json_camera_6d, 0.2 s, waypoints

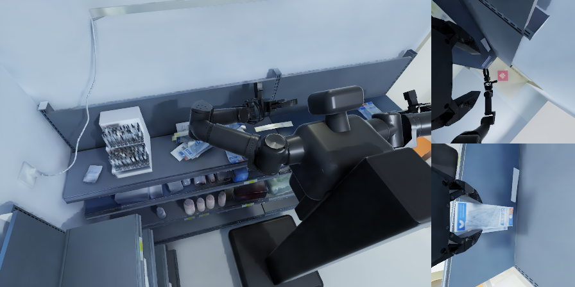R 998 -155 1323, -19 -2 98, 95 -25 18, 76. L 406 -222 1139, 96 -22 16, 21 19 -96, 103. Camera 1027, 0 -60 -80
{"right": {"position": [0.998, -0.155, 1.323], "rotation": [-0.240, -0.969, -0.063, 0.952, -0.247, 0.181], "gripper": 0.076}, "left": {"position": [0.406, -0.222, 1.139], "rotation": [-0.181, -0.956, -0.233, 0.208, 0.194, -0.959], "gripper": 0.103}}

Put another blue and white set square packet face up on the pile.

{"right": {"position": [1.006, -0.155, 1.322], "rotation": [-0.241, -0.969, -0.054, 0.955, -0.247, 0.165], "gripper": 0.062}, "left": {"position": [0.406, -0.222, 1.139], "rotation": [-0.181, -0.955, -0.233, 0.208, 0.195, -0.959], "gripper": 0.103}}
